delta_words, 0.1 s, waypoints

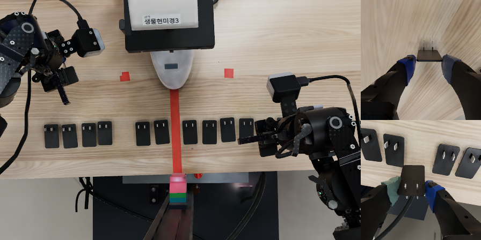R 151 654 7, -10 99 -2, 98 10 16, 29. L -255 672 138, -6 100 -2, 37 0 -93, 32. Camera 714, -3 100 5, 100 3 0

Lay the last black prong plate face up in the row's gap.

R right 4 down 2 away 6 tipnear 20 tipright 3 close 5 L up 8 tipaway 0 close 8
